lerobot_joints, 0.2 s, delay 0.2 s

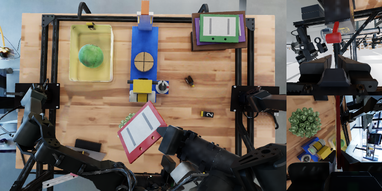R joints 26 97 108 -64 34 -51, -91 -48 329, 28 70 -66, 30 59 75, 7. L joints -32 130 110 -2 -19 -2, -296 -128 207, -19 -91 -37, 97 -23 8, 9. Camera -14 -5 737, 3 2 -100, 2 -100 -2
{"right_j1.pos": 26.3, "right_j2.pos": 97.3, "right_j3.pos": 108.3, "right_j4.pos": -63.5, "right_j5.pos": 34.2, "right_j6.pos": -50.7, "right_grip.pos": 9, "left_j1.pos": -31.7, "left_j2.pos": 129.9, "left_j3.pos": 109.6, "left_j4.pos": -1.9, "left_j5.pos": -19.3, "left_j6.pos": -1.8, "left_grip.pos": 12}

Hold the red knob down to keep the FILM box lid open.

{"right_j1.pos": 30.2, "right_j2.pos": 95.3, "right_j3.pos": 108.1, "right_j4.pos": -66.7, "right_j5.pos": 37.6, "right_j6.pos": -38.7, "right_grip.pos": 0, "left_j1.pos": -32.0, "left_j2.pos": 130.6, "left_j3.pos": 110.0, "left_j4.pos": -0.3, "left_j5.pos": -21.1, "left_j6.pos": -3.8, "left_grip.pos": 10}
